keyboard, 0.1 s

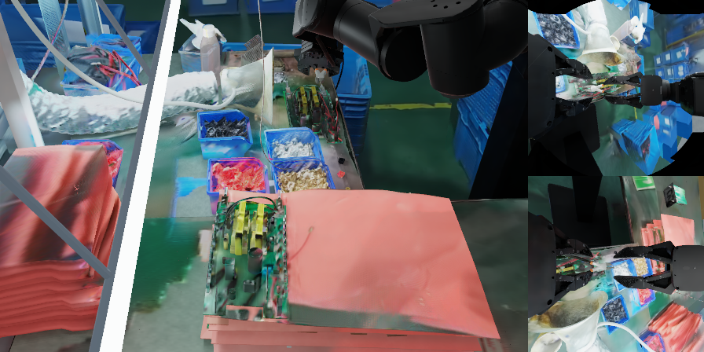R 139 622 1167, -8 86 -50, -99 1 16, 38. L 126 596 1093, 11 71 70, 99 0 -16, 46. Camera 800, 0 64 77, 100 0 0

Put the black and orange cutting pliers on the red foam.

R> s1 x38 L> x1
